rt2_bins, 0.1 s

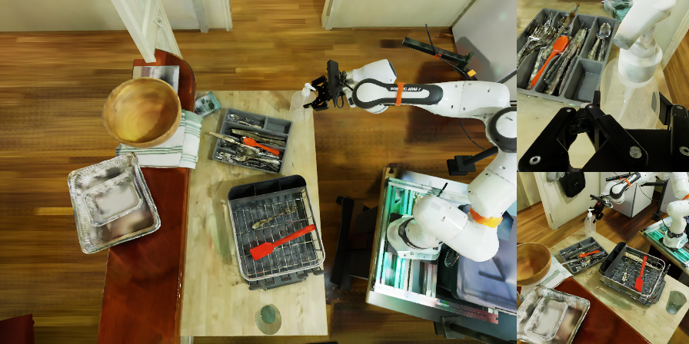R 541 -419 158, 77 20 -60, 25 -97 0, 60. Camera 565 249 1239, 7 -28 -96, -97 -26 0

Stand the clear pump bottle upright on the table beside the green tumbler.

0 129 128 129 129 128 128 196
